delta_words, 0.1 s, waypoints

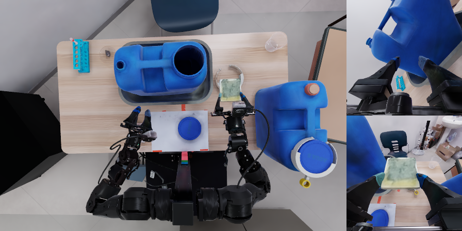R 183 921 60, -5 39 92, 100 4 4, 72. L -158 915 2, 29 9 95, 56 79 -25, 43. Camera 1214, -4 100 -3, 100 4 0

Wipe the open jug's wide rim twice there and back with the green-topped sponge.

R right 12 down 23 near 26 tipaway 5 close 41 L left 20 down 35 near 18 ccw 3 tipright 5 close 1
